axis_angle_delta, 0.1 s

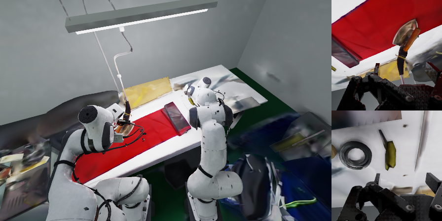R 805 -304 146, 42 9 -90, -23 97 -1, 88. L 348 273 414, 45 1 -89, 3 100 3, 88. Camera -108 -2 1089, 63 -1 -78, -5 -100 -3

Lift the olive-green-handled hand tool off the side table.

right position: 4.3 -0.5 -4.6; rotation: 0.18 0.23 0.96 1.0
